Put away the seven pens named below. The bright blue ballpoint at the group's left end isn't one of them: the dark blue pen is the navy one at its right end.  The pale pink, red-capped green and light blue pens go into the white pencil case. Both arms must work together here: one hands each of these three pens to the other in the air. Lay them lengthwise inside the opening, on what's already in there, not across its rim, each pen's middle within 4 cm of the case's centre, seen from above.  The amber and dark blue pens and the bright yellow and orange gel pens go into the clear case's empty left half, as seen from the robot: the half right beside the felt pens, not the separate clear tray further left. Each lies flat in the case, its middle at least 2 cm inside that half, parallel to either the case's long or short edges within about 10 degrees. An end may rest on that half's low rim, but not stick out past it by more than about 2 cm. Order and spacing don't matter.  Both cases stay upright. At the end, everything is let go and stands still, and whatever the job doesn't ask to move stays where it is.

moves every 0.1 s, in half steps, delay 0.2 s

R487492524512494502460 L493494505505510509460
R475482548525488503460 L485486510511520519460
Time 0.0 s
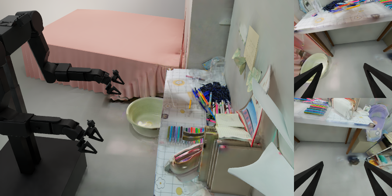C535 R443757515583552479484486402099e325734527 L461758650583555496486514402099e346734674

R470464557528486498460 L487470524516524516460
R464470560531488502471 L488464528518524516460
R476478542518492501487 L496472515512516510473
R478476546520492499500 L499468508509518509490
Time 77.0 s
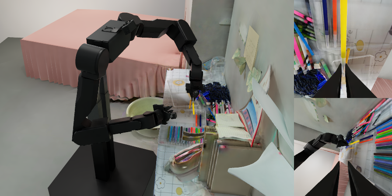C535 R533727556567513573520591465019e425731506 L569753608498600496400499510007e553660672

L490508470496506501493
L494518483
L497522491500502500493
L500510494
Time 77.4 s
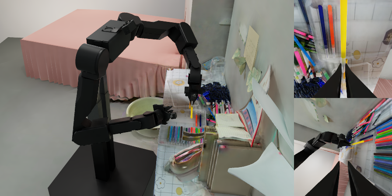C535 R533727556567513573520591465019e425731506 L567754600498600494401499514007e555662667

L502508493
L502510495
L501514497
L499514498
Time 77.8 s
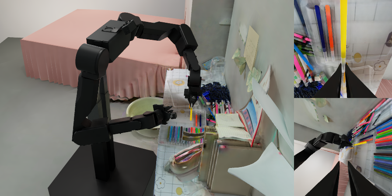C535 R533727556567513573520591465019e425731506 L566757599499600494401499515007e556664665

L500514500
L499512498
L499506498
hold
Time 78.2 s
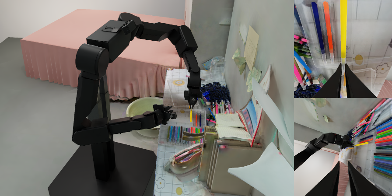C535 R533727556567513573520591465019e425731506 L566759599499600494401500515007e556666664

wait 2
L501510496
L501518496
L497518499
L499516503
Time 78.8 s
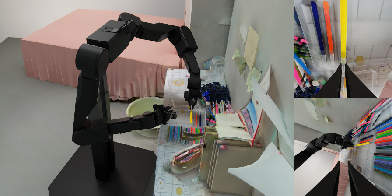C535 R533727556567513573520591465019e425731506 L567761599499600494401500515007e556666663

L503514501
L500512500
L497514499
L498516501
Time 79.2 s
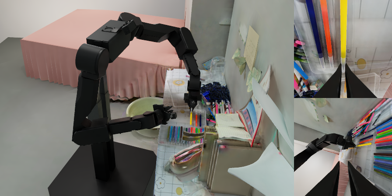C535 R533727556567513573520591465019e425731506 L567763599499600494401500515007e556668662

L499514503
L499510503500500500519
L499508503500500500519
L497504503501500502515
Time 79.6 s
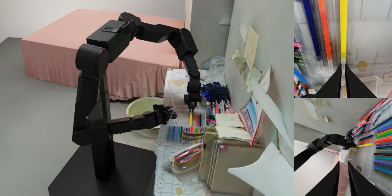C535 R533727556567513573520591465019e425731506 L567766598499600493401500515009e556669661

hold
hold
hold
hold
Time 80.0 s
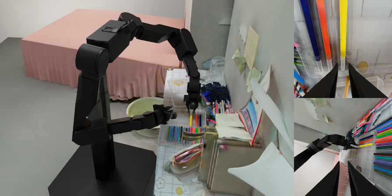C535 R533727556567513573520591465019e425731506 L567766599499600493401500515024e556670661

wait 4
L509490497
L517478494
L517462494
L515448495
L506440511499500498500
L500432523499502498500
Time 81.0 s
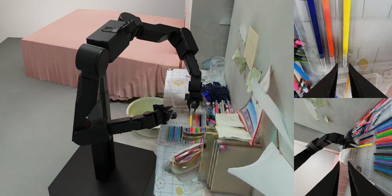C535 R533727556567513573520591465019e425731506 L568763598498600495401499515024e556667662

L507446559501502497500
L511462575501504497500
L508476578503504497500
L509476575505504496500
